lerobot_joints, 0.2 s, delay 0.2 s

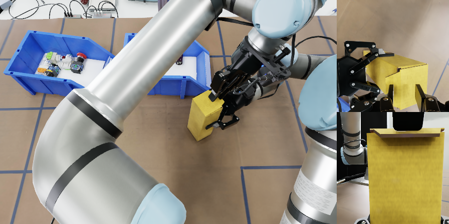R joints 80 -47 91 -43 -40 180, 448 -107 117, -50 87 1, 87 50 0, 68. L joints -131 -140 -31 -126 100 107, 464 -138 230, -24 41 -88, -43 76 48, 33. Camera 152 2 771, 44 -1 -90, -2 -100 0
{"right_j1.pos": 80.1, "right_j2.pos": -47.4, "right_j3.pos": 91.3, "right_j4.pos": -43.4, "right_j5.pos": -40.4, "right_j6.pos": 179.6, "right_grip.pos": 78, "left_j1.pos": -130.7, "left_j2.pos": -140.1, "left_j3.pos": -31.4, "left_j4.pos": -125.7, "left_j5.pos": 100.3, "left_j6.pos": 106.8, "left_grip.pos": 38}

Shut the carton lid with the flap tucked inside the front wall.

{"right_j1.pos": 80.1, "right_j2.pos": -47.4, "right_j3.pos": 91.3, "right_j4.pos": -43.4, "right_j5.pos": -40.4, "right_j6.pos": 179.6, "right_grip.pos": 57, "left_j1.pos": -129.6, "left_j2.pos": -129.7, "left_j3.pos": -49.5, "left_j4.pos": -109.7, "left_j5.pos": 98.0, "left_j6.pos": 109.2, "left_grip.pos": 38}
